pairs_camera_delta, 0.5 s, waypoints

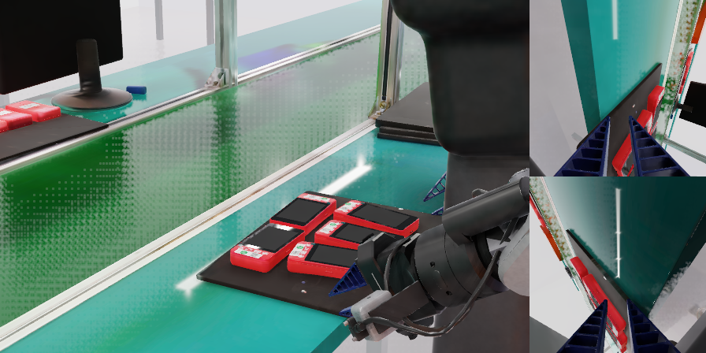R 265 45 1325, -86 48 19, 49 87 2, 24. L 92 153 1026, -66 36 66, -49 -87 -2, 24. Camera 519, 0 -94 -35

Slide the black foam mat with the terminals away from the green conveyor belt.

R: position x=+42 y=+2 z=-3 rotation rx=+0.2 ry=-0.9 rz=+0.9 grip=+8 | L: position x=+28 y=-1 z=+6 rotation rx=+1.8 ry=+0.9 rz=+0.5 grip=+8
